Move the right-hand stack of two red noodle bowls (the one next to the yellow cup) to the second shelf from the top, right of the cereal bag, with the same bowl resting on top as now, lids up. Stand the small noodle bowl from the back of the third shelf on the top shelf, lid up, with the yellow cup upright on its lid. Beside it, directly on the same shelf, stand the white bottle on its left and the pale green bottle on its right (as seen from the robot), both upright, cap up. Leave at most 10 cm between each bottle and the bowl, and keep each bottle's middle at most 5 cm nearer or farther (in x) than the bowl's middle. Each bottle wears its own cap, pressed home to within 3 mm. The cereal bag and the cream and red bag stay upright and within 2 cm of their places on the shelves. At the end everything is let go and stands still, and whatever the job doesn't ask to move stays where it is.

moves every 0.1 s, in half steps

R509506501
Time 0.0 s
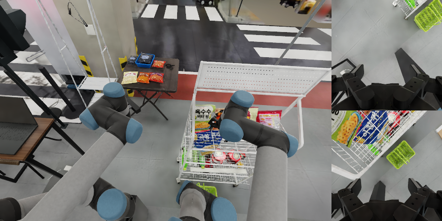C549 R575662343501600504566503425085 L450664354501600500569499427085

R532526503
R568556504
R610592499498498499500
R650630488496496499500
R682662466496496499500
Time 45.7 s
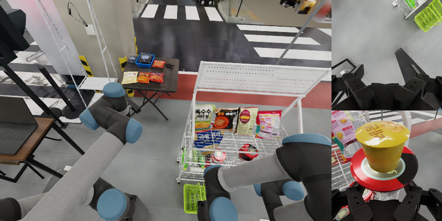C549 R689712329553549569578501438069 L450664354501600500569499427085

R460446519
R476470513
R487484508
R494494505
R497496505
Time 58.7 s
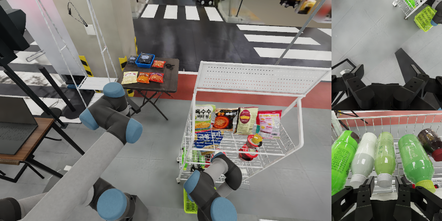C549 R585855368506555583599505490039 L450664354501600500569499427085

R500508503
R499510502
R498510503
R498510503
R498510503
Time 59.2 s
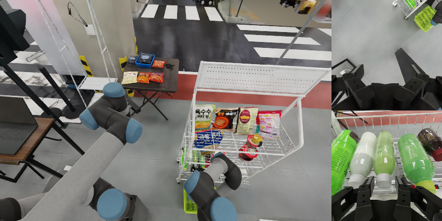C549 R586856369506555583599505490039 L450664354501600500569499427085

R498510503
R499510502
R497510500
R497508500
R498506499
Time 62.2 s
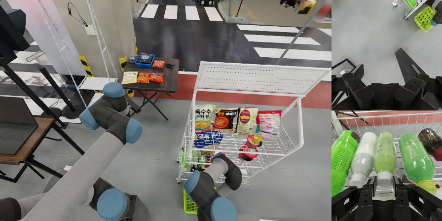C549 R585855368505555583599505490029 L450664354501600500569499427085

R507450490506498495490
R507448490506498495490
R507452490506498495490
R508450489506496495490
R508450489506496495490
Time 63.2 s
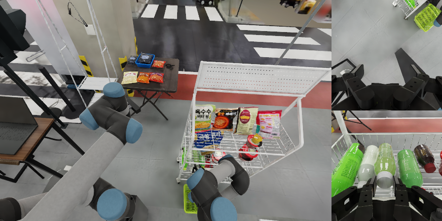C549 R586842364504551586600502494029 L450664354501600500569499427085

R509454484504494498490
R510450482504494498490
R510458485504494498490
R510458485504494498490
R510458482502492497490
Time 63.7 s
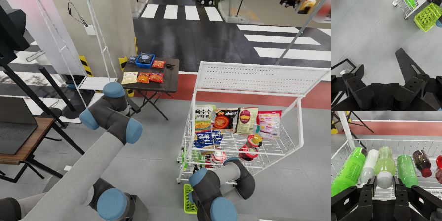C549 R587837362502549587600501497029 L450664354501600500569499427085

R511456481501492498490
R512454479501492498490
R510460482501492498490
R511460481501492498490
R511460481501492498490
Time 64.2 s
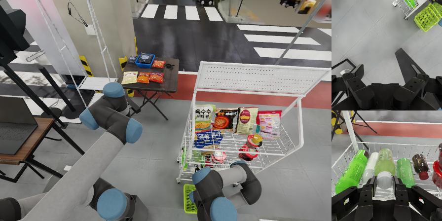C549 R588831359498549587600500502029 L450664354501600500569499427085

R512458479503492500490
R513454478503490500490
R513454478502490501490
R512452476500490500490
R511460481500492500490
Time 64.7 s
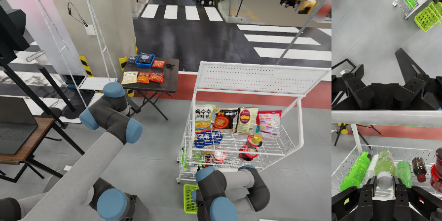C549 R589825356494549587600500507029 L450664354501600500569499427085

R511460481501492498490
R511458481501492498490
R510456478503492500490
R512454476503490500490
R512454476502490501490
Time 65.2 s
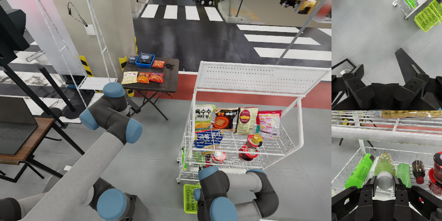C549 R590819352489549587599500512029 L450664354501600500569499427085

R512460479500492500490
R512460479500492500490
R510458478500492500490
R510466482501494498490
R506474487
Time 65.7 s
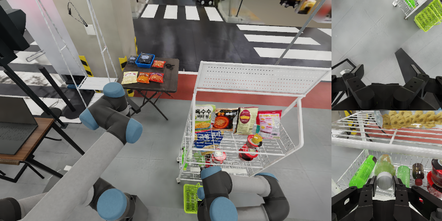C549 R591814349485549586599500517029 L450664354501600500569499427085

R506482492
R505490496
R504492498
R504494498
R503496500
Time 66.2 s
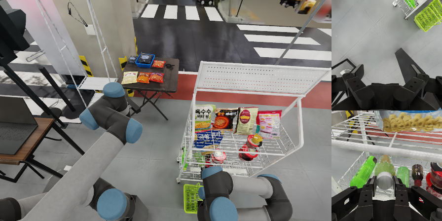C549 R592812348485548586598500517029 L450664354501600500569499427085

hold
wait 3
R510500497
R536496486494502501490
R573490468489502502490
R612480444482504502490
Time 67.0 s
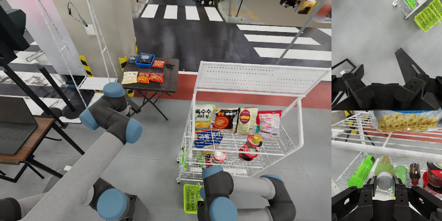C549 R596812347485550585599500517029 L450664354501600500569499427085

R641466418476504503490
R653448392473506503490
R650430373472504505490
R630416359473504508490
R604406358476502510490
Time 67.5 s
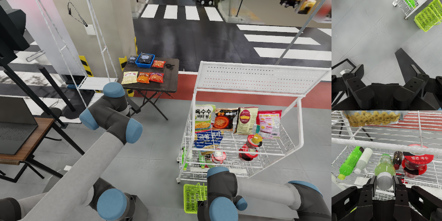C549 R618804331487561578599504514029 L450664354501600500569499427085

R574404366479500510490
R546412386483500510490
R525432412487498508490
R510454444493498507490
R503474468
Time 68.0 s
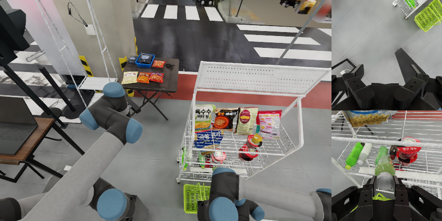C549 R626793316484566573599509513029 L450664354501600500569499427085

R500486483
R499494492
R498498496
hold
hold
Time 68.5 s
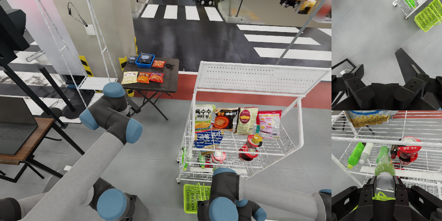C549 R626791314483567572599511513029 L450664354501600500569499427085

hold
hold
R506502499
R517504493496500502490
R536508484489500505490
R563510473481500509490
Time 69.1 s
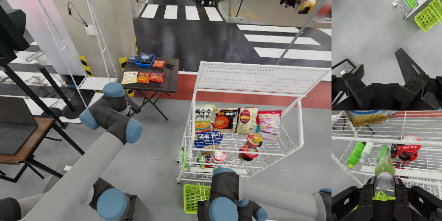C549 R627791313482568571598512513029 L450664354501600500569499427085

R594506463474502513490
R626494459465502515490
R659472457459506517490
R687440463452508516490
R710398471446512514490
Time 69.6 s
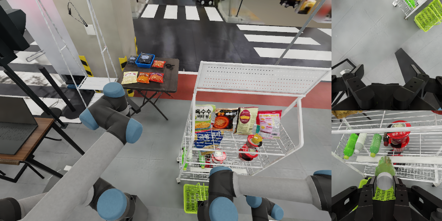C549 R646790307477578559597522508029 L450664354501600500569499427085

R725350489444516510490
R676366499457514506490
R675324515454516502490
R667282534455520498490
R629316532463516496490
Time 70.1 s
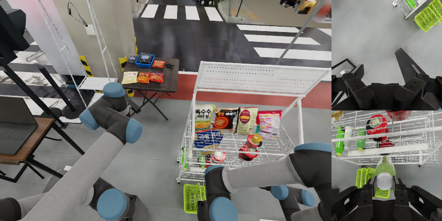C549 R674768306478589539596527494029 L450664354501600500569499427085

R624270545461520492490
R586322538473516493490
R581274552470520491490
R567228564468524487490
R550272554474520489490
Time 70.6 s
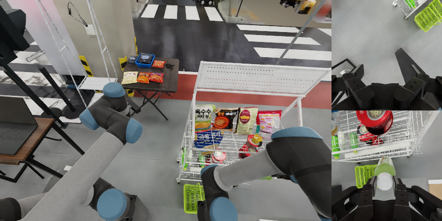C549 R688736312484595525596522480029 L450664354501600500569499427085

R531234563473522483490
R517300549480516486490
R499270553480520483490
R482250553481522482490
R482296543484518484490
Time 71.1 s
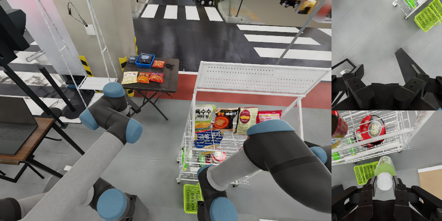C549 R691702320493599515594512468029 L450664354501600500569499427085

R467286543485520482490
R459298537487518484490
R455314532489518485490
R460348526492514487490
R470396518495510489490
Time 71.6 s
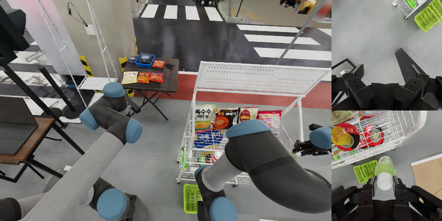C549 R685674324501600508591503459029 L450664354501600500569499427085

R482436512497506493490
R491464509
R497480508
R500486507
R501490506
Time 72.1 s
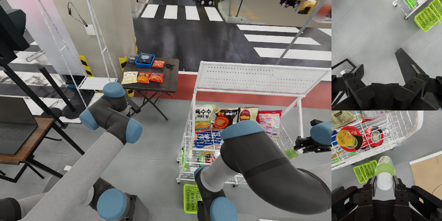C549 R683668325503600507590501457029 L450664354501600500569499427085

R502492504
R502494504
hold
hold
hold
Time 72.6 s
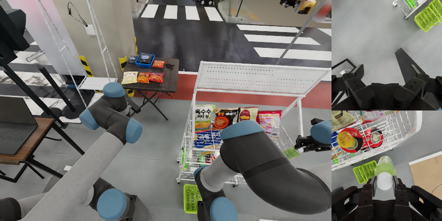C549 R683667326503600507590500457029 L450664354501600500569499427085

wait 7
R505510518
R516532567495500504490
R528562634491500506490
R528592698485500507490
R522612730483500507490
R512592689487500505490
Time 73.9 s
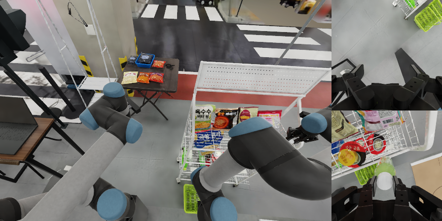C549 R687677345500600502590501457029 L450664354501600500569499427085

R502578655488500504490
R498552601493500503490
R496532561
R499516533
R500508517
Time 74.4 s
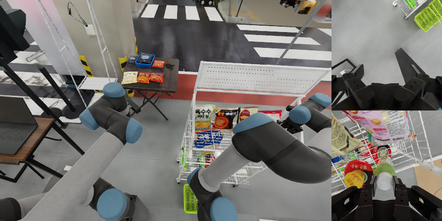C549 R687685361499600499590501457029 L450664354501600500569499427085

R500502510
R501500506
hold
hold
hold
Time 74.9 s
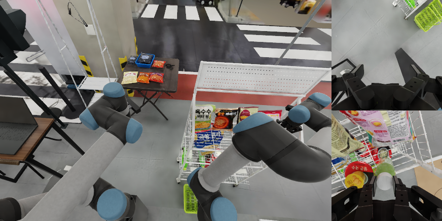C549 R687685362499600499590500457029 L450664354501600500569499427085

hold
R500500500500500500530
R498500499500500500530
R498500499500500500530
R498500499500500500530
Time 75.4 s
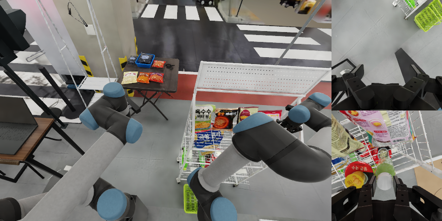C549 R687685362499600499590500457039 L450664354501600500569499427085

R498500499500500500528
R498500499500500500514
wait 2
R497498490503498500500
R489494470508498499500
R474488443517498497500
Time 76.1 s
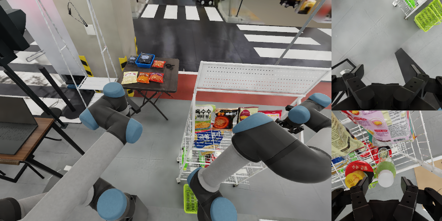C549 R686685361499600500591501458060 L450664354501600500569499427085

R457484411525498493500
R437484388534498490500
R417488374538498485500
R406496373540496481500
R402506382538496480500
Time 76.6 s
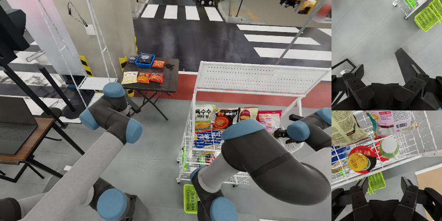C549 R676682345505599516591502459060 L450664354501600500569499427085

R408512401534496480500
R427514427526496484500
R450510453518498488500
R471506472510498492500
R486504485505500496500
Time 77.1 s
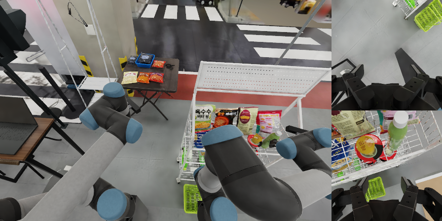C549 R666684334512595529592500461060 L450664354501600500569499427085

R495502494
R498502496
hold
hold
hold
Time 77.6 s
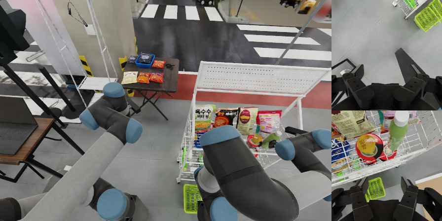C549 R665684334512595529592500461060 L450664354501600500569499427085

hold
R504504501
R513520502502498501500
R525544503
R541574504505498503500
R553608505508498506500
R563640505510496507500
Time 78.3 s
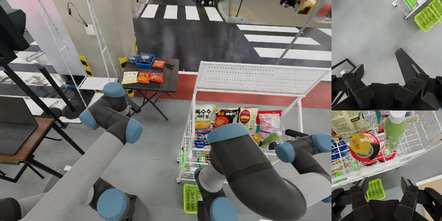C549 R669690334512594531592501462060 L450664354501600500569499427085

R566672500513496506500
R564700496514496508500
R556724493517496507500
R542742488519496508500
R524756483521496508500
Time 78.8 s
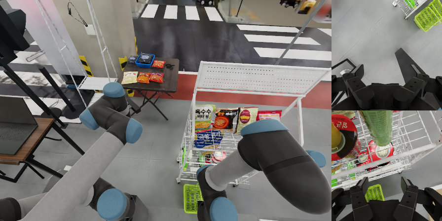C549 R679717334508592538593507464060 L450664354501600500569499427085

R510700485517498507500
R493702483518498505500
R472704481519498504500
R452718478522498503500
R428724477524498504500
